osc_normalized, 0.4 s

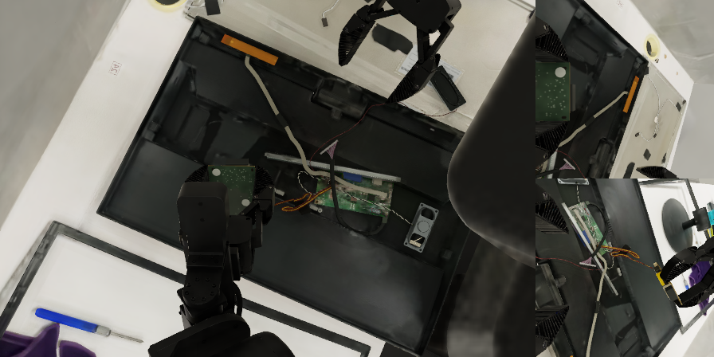R 178 -201 112, 17 73 -66, 94 -31 -10, 79. L 290 0 118, 25 -72 -64, -91 -40 9, 63. Camera 178 127 980, 8 -16 -98, -91 -42 0

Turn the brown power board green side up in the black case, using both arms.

[-0.215, -0.193, -0.080, -0.421, 0.141, -0.101, -0.53, 0.024, 0.092, -0.162, 0.391, 0.130, 0.208, 0.58]
